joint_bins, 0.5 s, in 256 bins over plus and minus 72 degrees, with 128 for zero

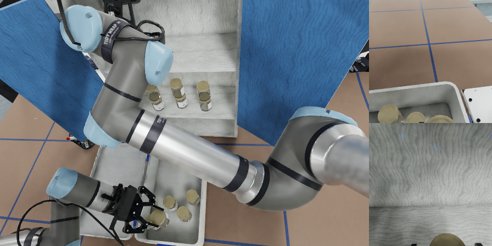R joints 43 -15 86 -102 75 62, 689 44 513, 73 -3 -68, -4 -100 0, 72. L joints -20 -111 -111 -136 -116 8, 240 29 199, -12 -66 -74, -98 18 1, 48. Camera 149 -198 923, 51 20 -84, 10 -98 -18

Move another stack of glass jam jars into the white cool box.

128 128 129 127 128 128 52 128 128 128 128 128 128 22
